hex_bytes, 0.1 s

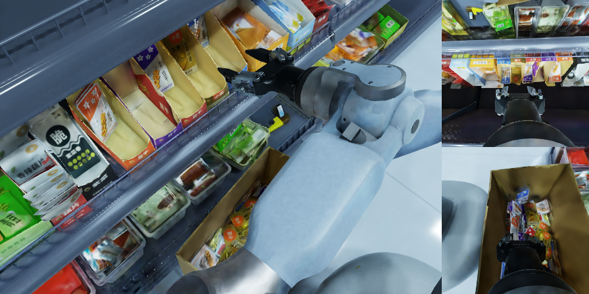R 144 890 274, -21 93 -32, -78 4 63, 37. L 26 478 491, -62 36 69, -75 0 -67, 70. Camera 1179, 0 85 53, 100 0 0

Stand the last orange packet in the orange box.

7FA7E18068227F380EA7A800800800800800800518
